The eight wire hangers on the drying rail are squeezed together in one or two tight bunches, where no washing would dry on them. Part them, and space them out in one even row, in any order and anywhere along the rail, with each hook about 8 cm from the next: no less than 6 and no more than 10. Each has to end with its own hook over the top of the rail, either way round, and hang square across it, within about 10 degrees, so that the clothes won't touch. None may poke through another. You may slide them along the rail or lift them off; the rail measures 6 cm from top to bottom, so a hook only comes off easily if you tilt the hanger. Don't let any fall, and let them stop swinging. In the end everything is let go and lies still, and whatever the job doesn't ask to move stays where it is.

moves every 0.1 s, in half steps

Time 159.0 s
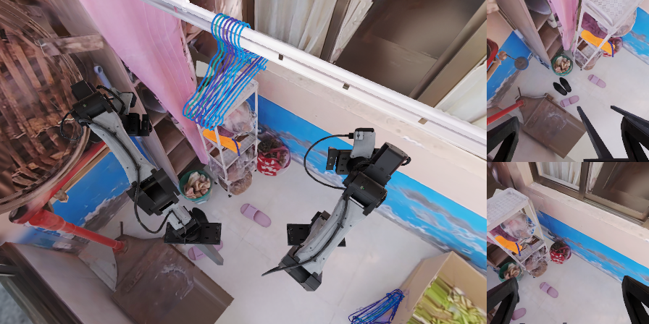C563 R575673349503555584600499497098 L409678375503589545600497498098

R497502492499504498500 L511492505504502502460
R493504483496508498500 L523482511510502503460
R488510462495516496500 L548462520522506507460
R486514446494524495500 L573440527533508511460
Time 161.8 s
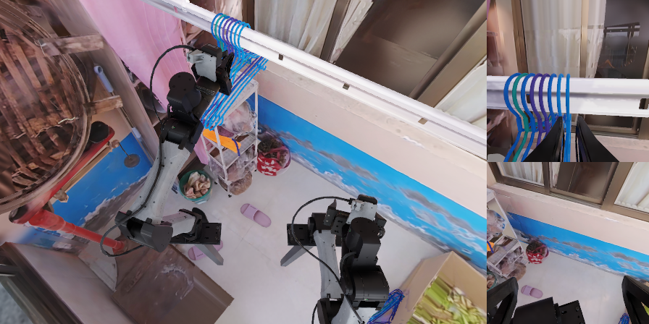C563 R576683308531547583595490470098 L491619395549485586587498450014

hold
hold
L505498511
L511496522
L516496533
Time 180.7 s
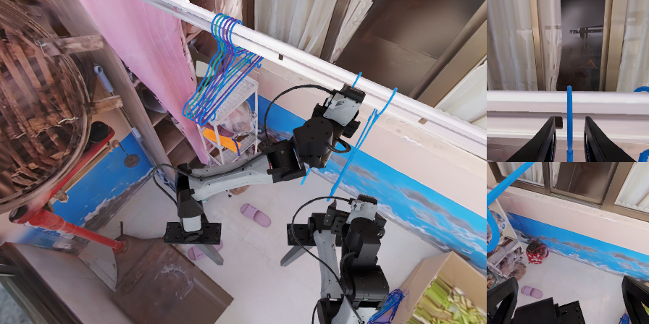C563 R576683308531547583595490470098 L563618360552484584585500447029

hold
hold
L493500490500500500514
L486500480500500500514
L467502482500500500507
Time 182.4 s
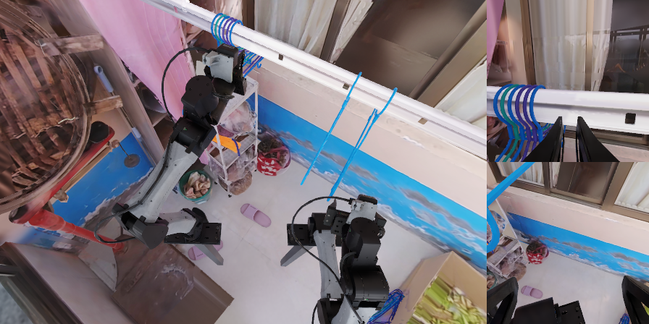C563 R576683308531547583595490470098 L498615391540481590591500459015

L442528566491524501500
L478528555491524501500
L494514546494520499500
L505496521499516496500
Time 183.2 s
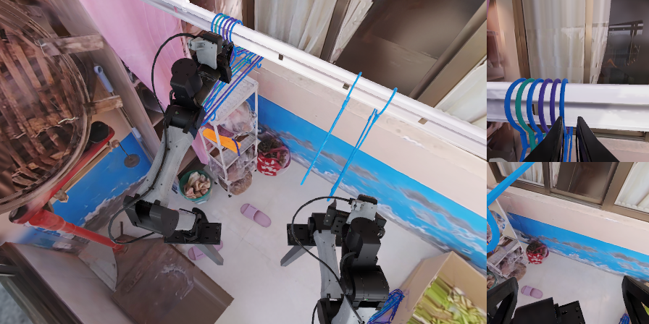C563 R576683308531547583595490470098 L490619405548485586587499451015

L490496497
L490496497
L490496497
L495496496
L497496495
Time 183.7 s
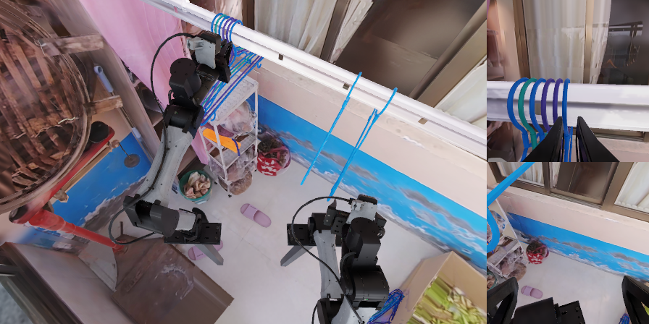C563 R576683308531547583595490470098 L490619405549485586587498451015

L498496497
L498496497
L498496497
L498496497
L498496497
L499496496
L499496496
L499496496
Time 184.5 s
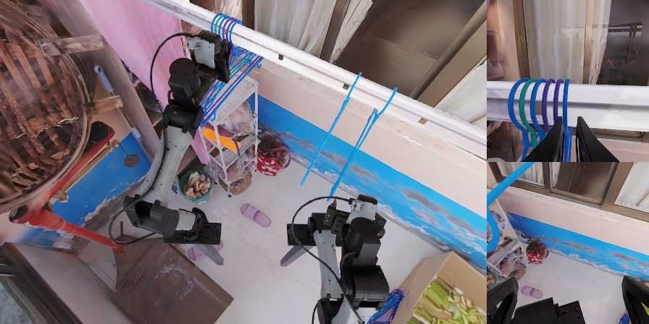C563 R576683308531547583595490470098 L489619405549485586587498450015

hold
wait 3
L504502512
L507500520
L508500521
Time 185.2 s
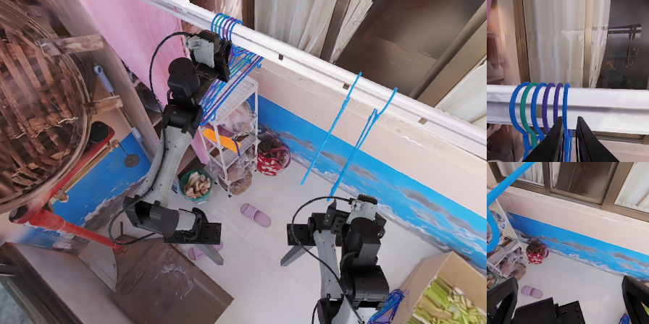C563 R576683308531547583595490470098 L489617405549483586587498450015

L511508529
L514514530
L515514531
L511512526
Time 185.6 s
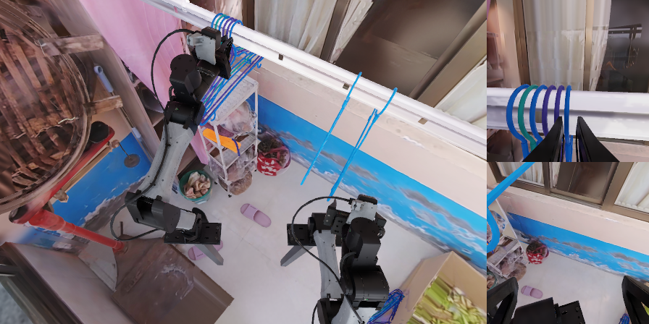C563 R576683308531547583595490470098 L490617408549484586587498450015

L512508524
L515508521
L514510520
L516512518
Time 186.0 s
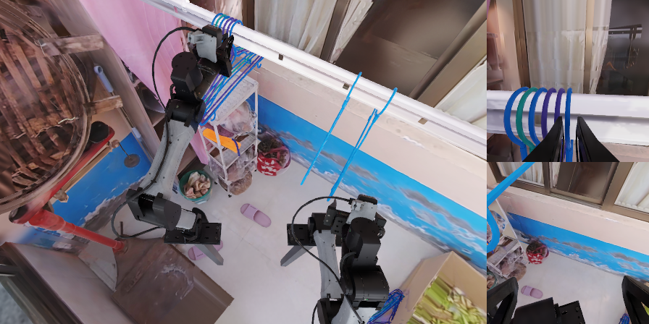C563 R576683308531547583595490470098 L491617409549483586587498450015

L513512515
L512512514
L510512515
L510512515
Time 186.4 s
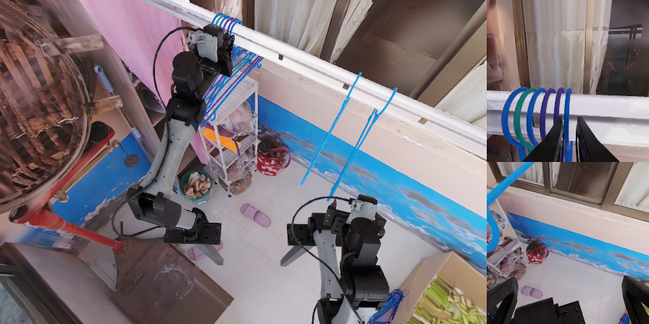C563 R576683308531547583595490470098 L491617409549483586587498450015

L509512513
L507510510
L506512508497502502485
L507512507497502502485
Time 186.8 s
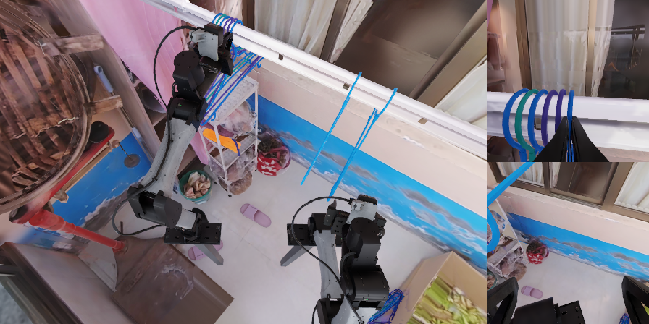C563 R576683308531547583595490470098 L491617410547483587588498452005

L508512504497502502495
L507514503497502502495
L507514503497502502495
L505514504
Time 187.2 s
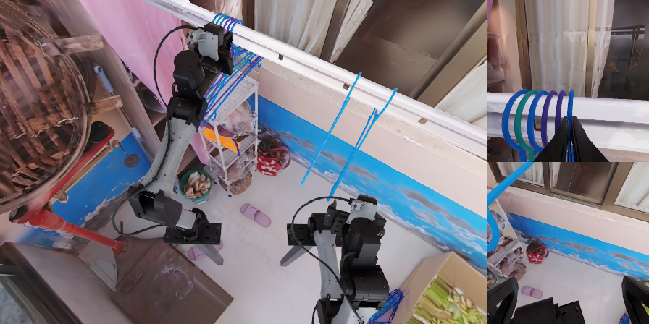C563 R576683308531547583595490470098 L491617410547483586588498452005

L505514504
L505512504
L505512504
L505512504
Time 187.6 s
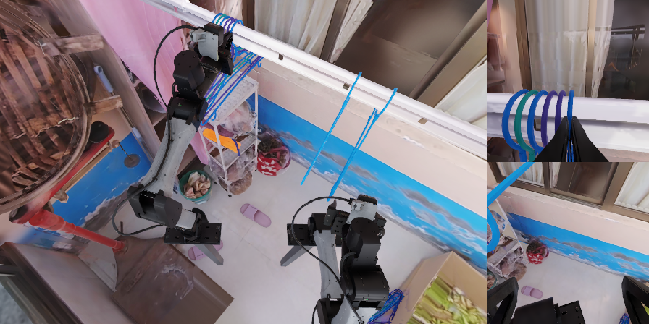C563 R576683308531547583595490470098 L491617410547483586588498452005

L505512504
L505512504
L505512504
L505512504
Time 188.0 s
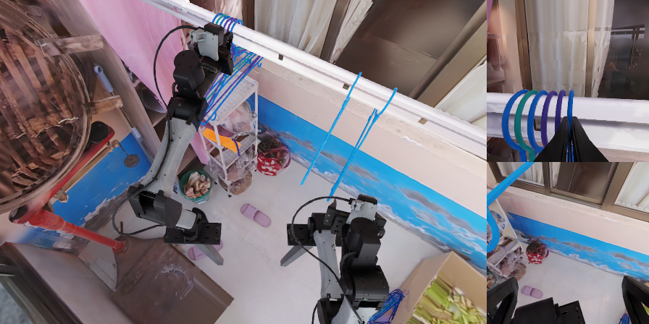C563 R576683308531547583595490470098 L491617410547483586588498452005

L505510504
L505510504
L511508495
L518506487
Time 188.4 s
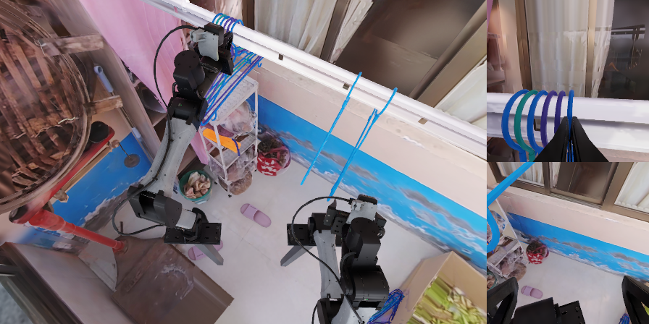C563 R576683308531547583595490470098 L492617410547483587588498452005

L541502468
L561500452
L583500434
L590502426
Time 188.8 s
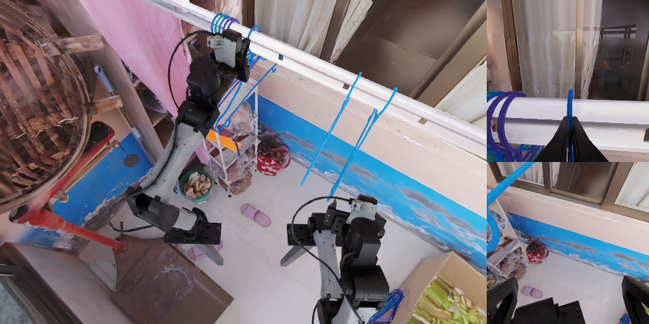C563 R576683308531547583595490470098 L505616401551484584585498448005

L600506419498494501496
L601506418497490500496
L603504417499486498496
L599502422499480498496
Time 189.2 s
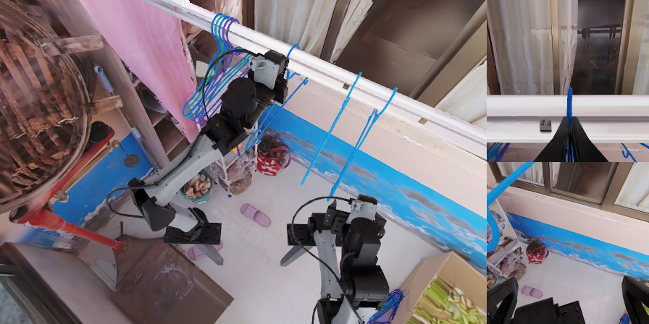C563 R576683308531547583595490470098 L530617383557484581582499442005

L582500436500478500496
L565502449498476501496
L537500469498478501496
L525502480498480501496
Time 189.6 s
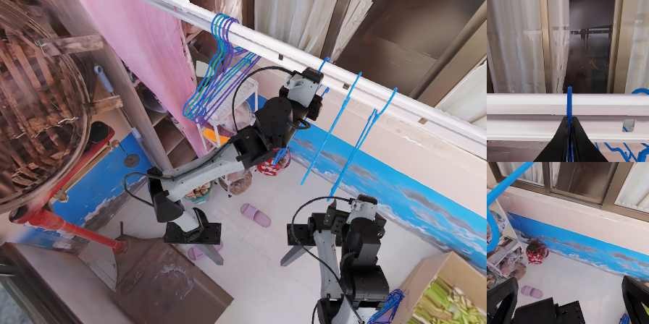C563 R576683308531547583595490470098 L545617372554484583584499445005

L505500494499484498496
L499500498500488500496
L490500507498490501526
L487500509498492501526
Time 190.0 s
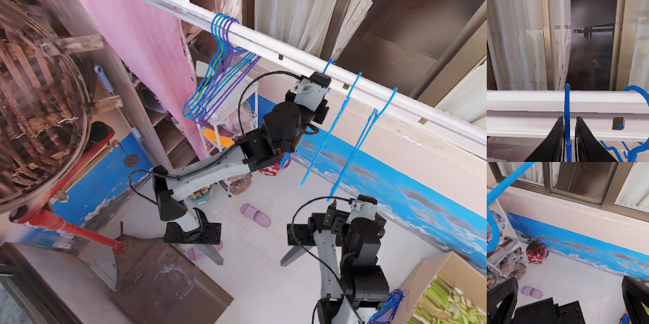C563 R576683308531547583595490470098 L549620370552486584585501447021

L483494510499492498516
L466472507503490490500
L461464503504490488500
L461464503504490488500
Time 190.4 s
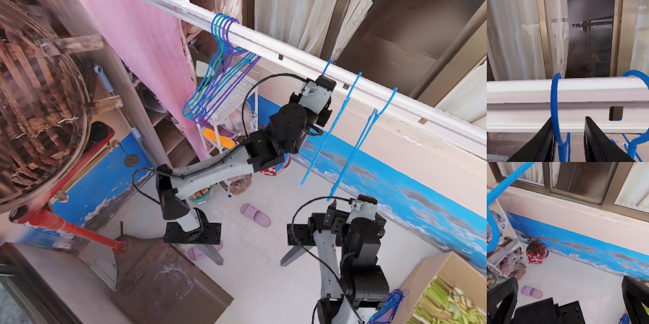C563 R576683308531547583595490470098 L551623371553488584585504447029

L459464505502490486500
L460464506502490486500
L462468505502492489500
L466470504501494492500
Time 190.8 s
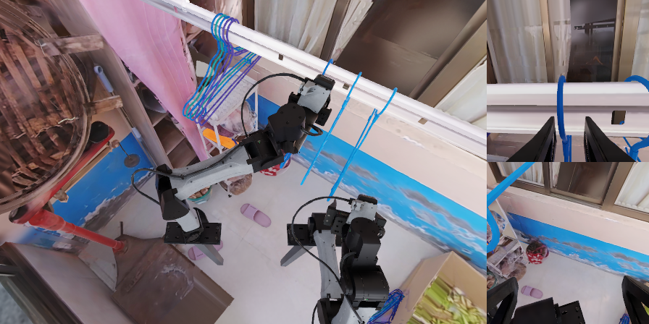C563 R576683308531547583595490470098 L549621371551486585586502449029

L471474501501496492500
L483482500501498494500
L492494503
hold
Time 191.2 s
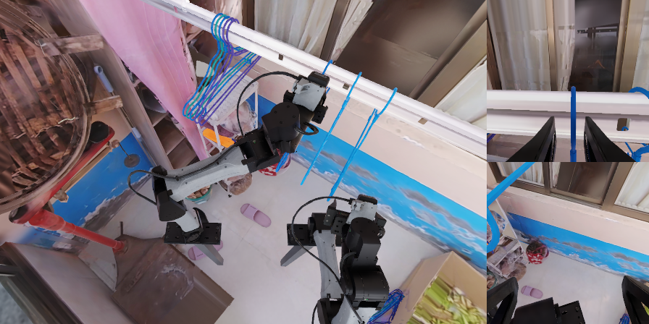C563 R576683308531547583595490470098 L546618370549484586587500450029

L501502504
hold
hold
hold
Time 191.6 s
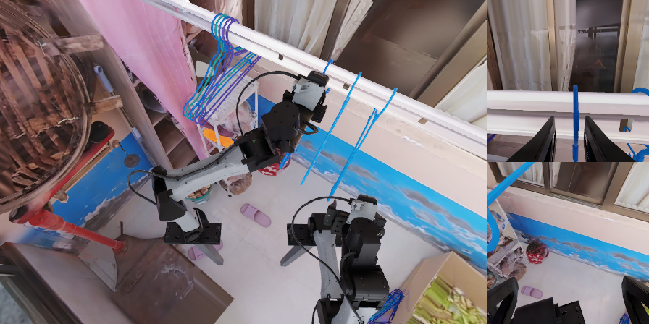C563 R576683308531547583595490470098 L546618371549484586587500451029

L504500499
hold
hold
hold
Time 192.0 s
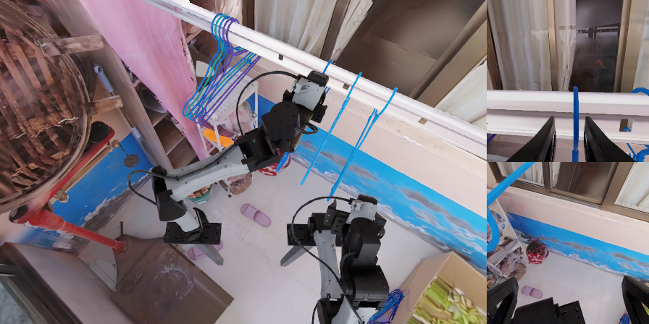C563 R576683308531547583595490470098 L546618371549484586587500451029

hold
hold
hold
hold
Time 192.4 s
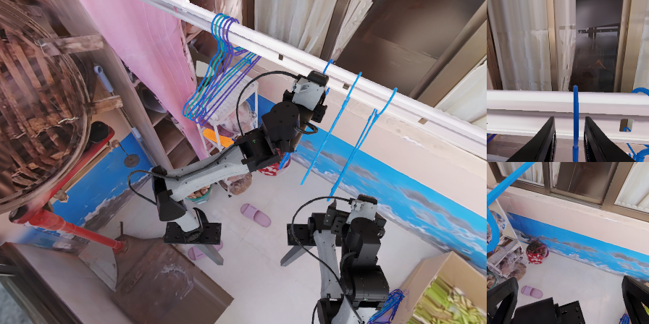C563 R576683308531547583595490470098 L546618371549484586587500451029

hold
hold
hold
hold
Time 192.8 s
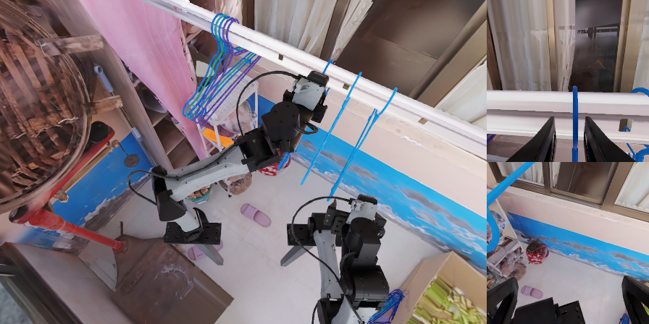C563 R576683308531547583595490470098 L546618371549484586587500450029

hold
hold
hold
hold
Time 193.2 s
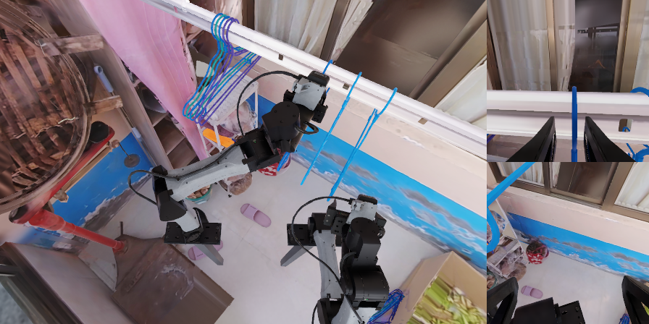C563 R576683308531547583595490470098 L546618371549484586587500450029

hold
hold
hold
hold
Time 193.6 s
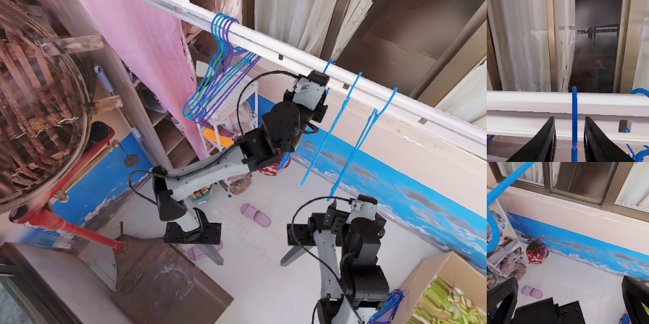C563 R576683308531547583595490470098 L546618371549484586587500450029

L495502489500500500514
L488502479500500500514
L467502482500498500507
L449502480
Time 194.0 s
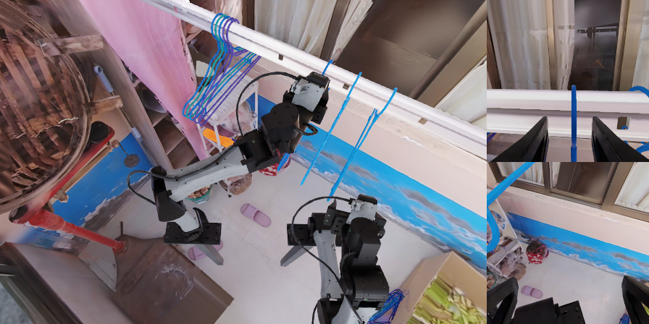C563 R576683308531547583595490470098 L545618370549484585587500450043

L413500498500498500471
L388500518500498500471
L365502545499498498486
L357504558
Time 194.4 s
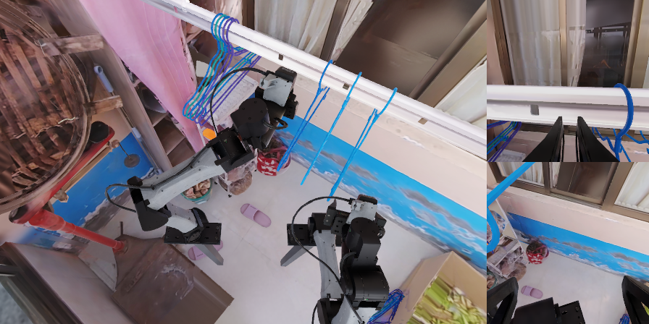C563 R576683308531547583595490470098 L525617375546485588589500454014

L361508567499506498500
L373512566500512500500
L386516571500516500500
L397522573497520502500
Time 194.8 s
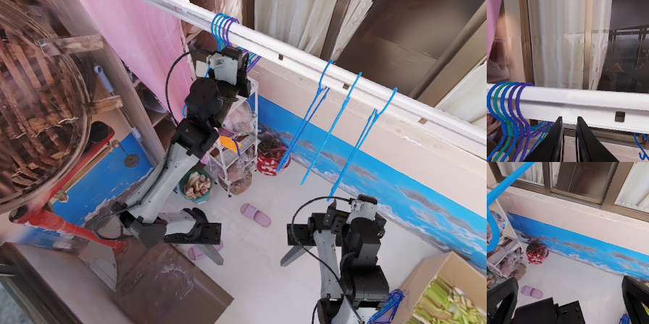C563 R576683308531547583595490470098 L497615391540482590591498459014

L425526571497522502500
L449526566495524503500
L483524559495522503500
L498510546498518501500
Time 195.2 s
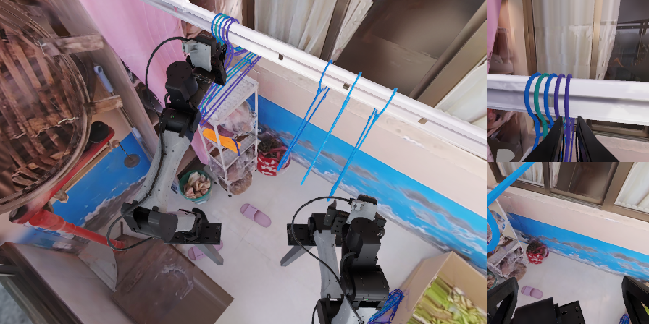C563 R576683308531547583595490470098 L486620405545487589589497455014

L508490519504514499500
L505482507506508498500
L502482499506504498500
L499486498
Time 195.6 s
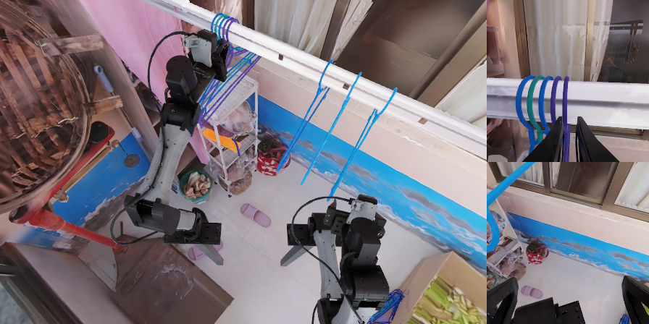C563 R576683308531547583595490470098 L487620407549487586587497450014

L496490498
L493490497
L493490497
L493490497
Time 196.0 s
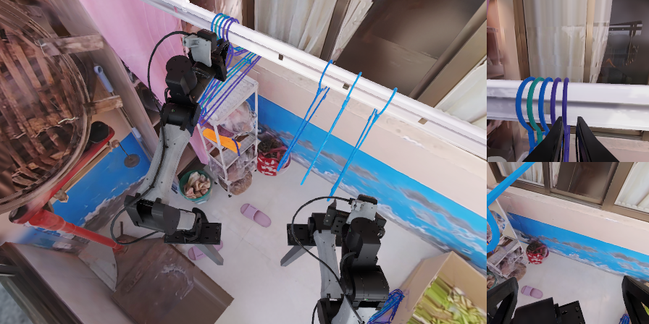C563 R576683308531547583595490470098 L487619407549486586586497450014

L496492498
L496496498
L496496498
L496498498
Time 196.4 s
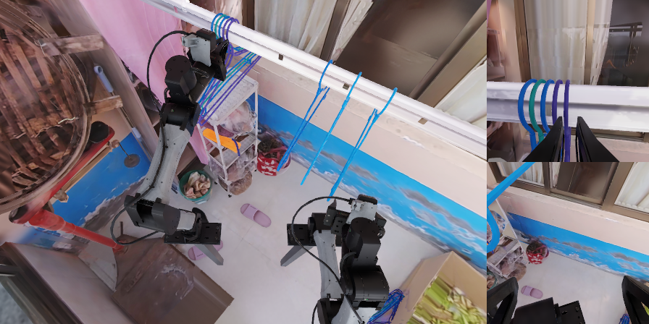C563 R576683308531547583595490470098 L487619407549485586587498450014

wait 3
L505498507
L508498514
L509498516
L512502521
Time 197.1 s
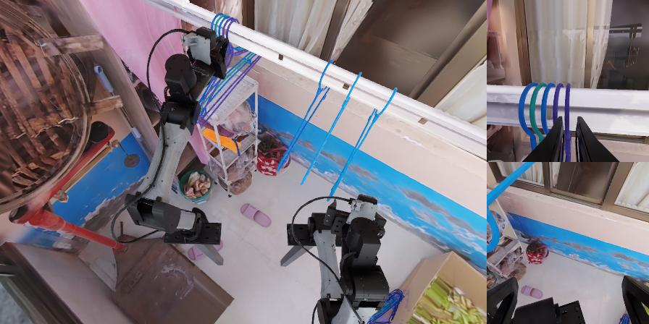C563 R576683308531547583595490470098 L487618408549484586587498450014

L513504522
L513504522
L511504519
L513504515
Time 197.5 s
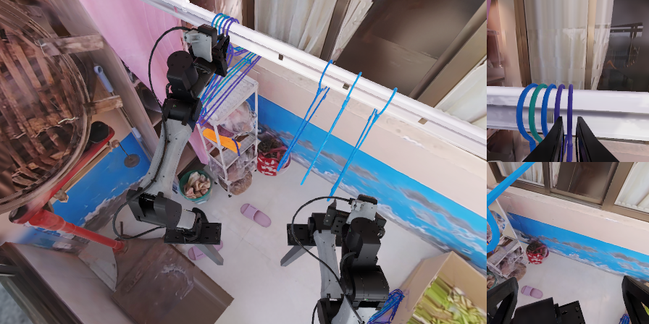C563 R576683308531547583595490470098 L488618410549485586587498450014

L518502514
L516502513
L515504511
L513506508
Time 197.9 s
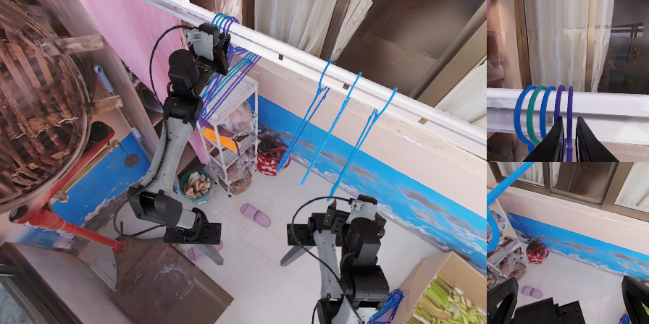C563 R576683308531547583595490470098 L489618411549484586587498450014

L513504508
L509506506
L509508506
L506510505
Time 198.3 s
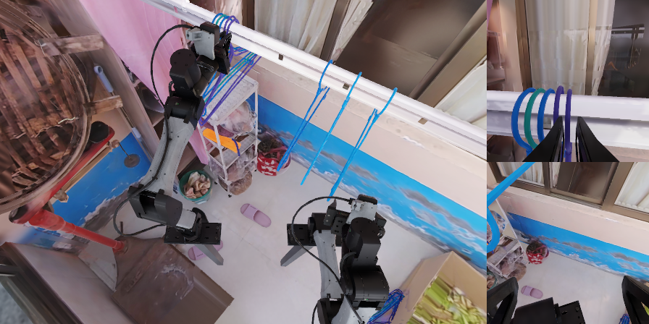C563 R576683308531547583595490470098 L489617411548484586587497451014

L506510505
L506510505498502501485
L505510507498502501485
L502508503498502501495
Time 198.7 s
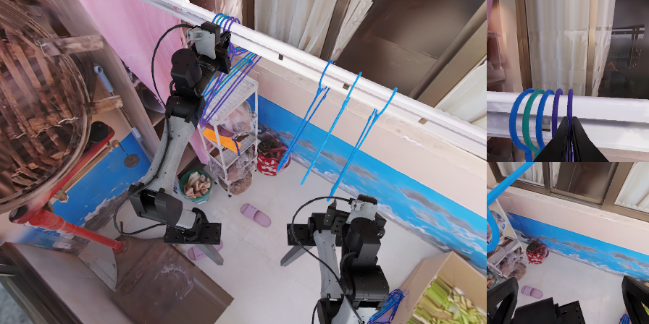C563 R576683308531547583595490470098 L489617412548483586587497451005

L501510502497502502495
L501508502497502502495
L501508502
L501508502
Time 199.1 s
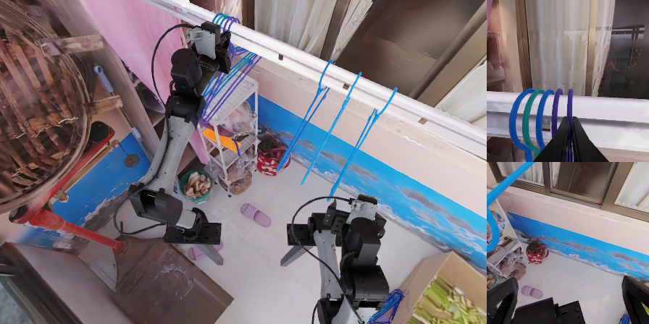C563 R576683308531547583595490470098 L489617412548483586587497451005

L501508502
L501508502
L501508502
L501508502
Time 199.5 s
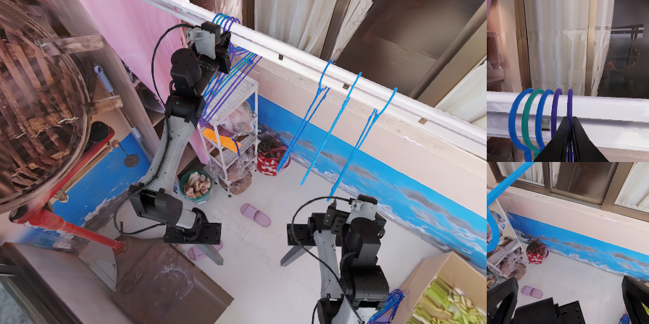C563 R576683308531547583595490470098 L490617412548484586587498451005

L501506502
L501506502
L501504502
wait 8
L505500494
L512498486
L536496467
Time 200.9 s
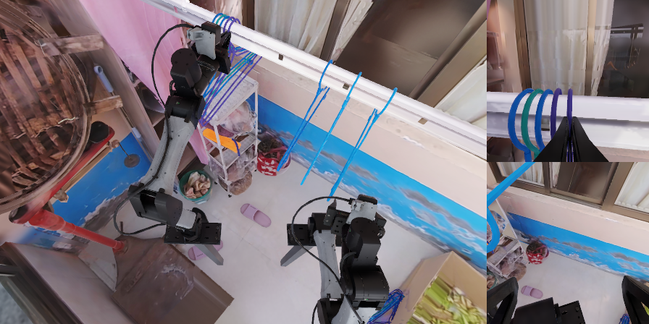C563 R576683308531547583595490470098 L490617412548484586587498451005

L558494451
L586494431
L595498423
L601500418502494499496
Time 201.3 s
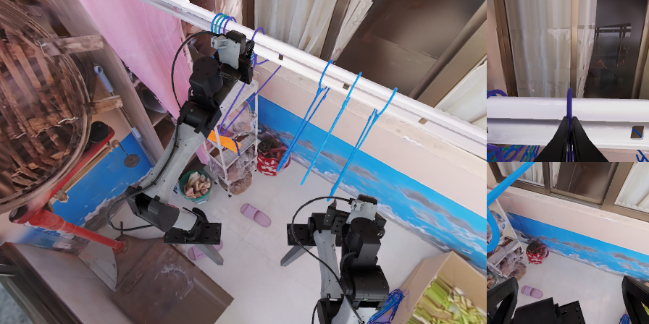C563 R576683308531547583595490470098 L509617399554485583583498445005

L600502416502492499496
L583506426500488500496
L566504441499486498496
L538504463499482498496
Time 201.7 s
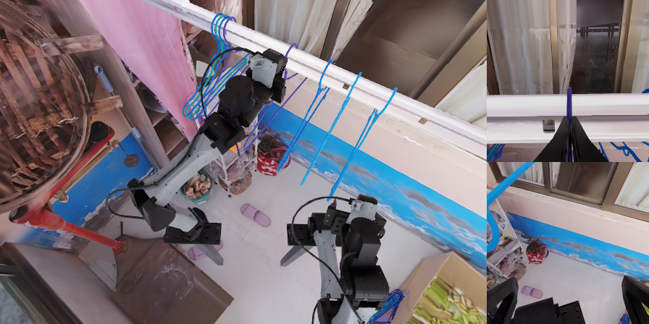C563 R576683308531547583595490470098 L527617385557485580581499442005

L524502475500484497496
L510500486500486497496
L506500491499490498496
L496500498500492500526
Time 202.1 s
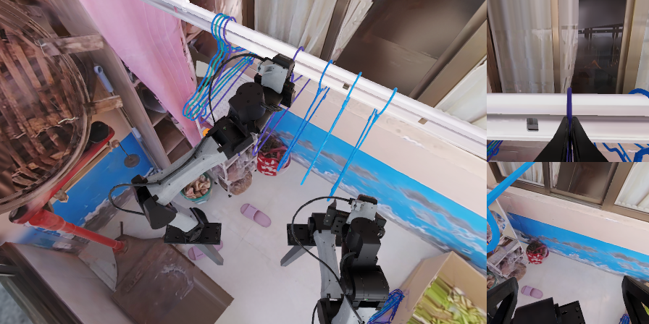C563 R576683308531547583595490470098 L531618382554485583583499445009

L493500500500494500526
L490496500500494497516
L479478495504494492500
L476474490504494492500
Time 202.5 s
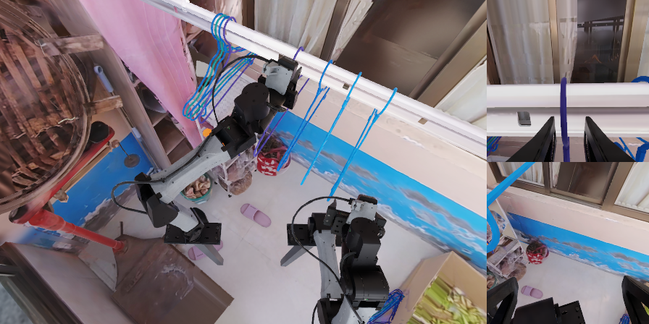C563 R576683308531547583595490470098 L533621384555488583583501445029

L476474490504494492500
L474472491503494490500
L477474492504494492500
L477474492504496492500
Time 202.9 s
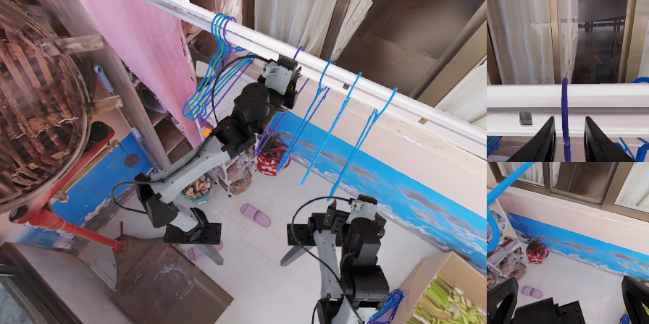C563 R576683308531547583595490470098 L532621383554488583584501446029

L480476492504496492500
L487484495503498493500
L494496499
L503504500
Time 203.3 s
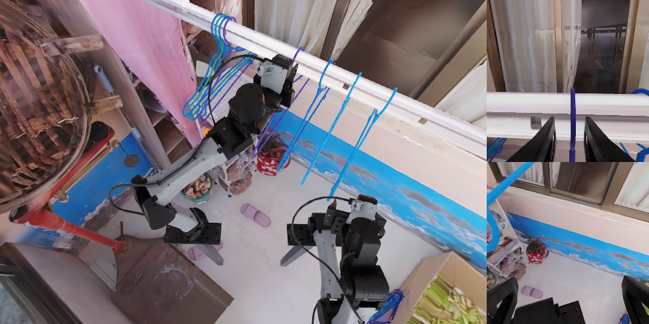C563 R576683308531547583595490470098 L530618382552484584585499447029

L504504502
hold
hold
hold
